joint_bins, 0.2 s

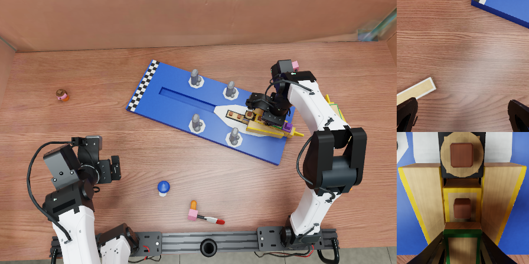R joints 3 116 89 -63 -3 -64, 382 -225 84, 1 4 -100, 92 -40 0, 31. L joints 24 53 42 -47 12 19, 233 309 167, 57 1 -82, 1 -100 -1, 89. Camera 32 32 909, 36 -1 -93, -4 -100 0

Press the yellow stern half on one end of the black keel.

128 127 127 130 128 128 48 128 128 128 128 128 128 244
